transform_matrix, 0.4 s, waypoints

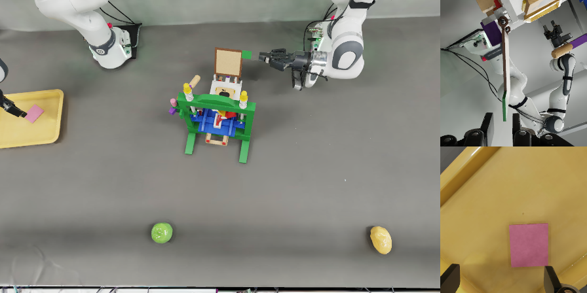R 331 -831 113, -5 2 -100, -61 -79 1, 80. L 187 167 221, -18 -98 -1, 89 -16 42, 20. Camera 827 39 1061, -32 -4 -95, 0 100 -4
right matrix: 0.790 -0.611 -0.055 0.331 -0.611 -0.792 0.024 -0.831 -0.058 0.015 -0.998 0.113; gripper: 0.080
left matrix: 0.417 0.891 -0.177 0.187 -0.070 -0.163 -0.984 0.167 -0.906 0.423 -0.006 0.221; gripper: 0.020

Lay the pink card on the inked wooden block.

right matrix: 0.801 -0.599 -0.001 0.292 -0.599 -0.801 -0.003 -0.850 0.001 0.003 -1.000 0.103; gripper: 0.081
left matrix: 0.417 0.891 -0.178 0.187 -0.070 -0.163 -0.984 0.167 -0.906 0.423 -0.006 0.221
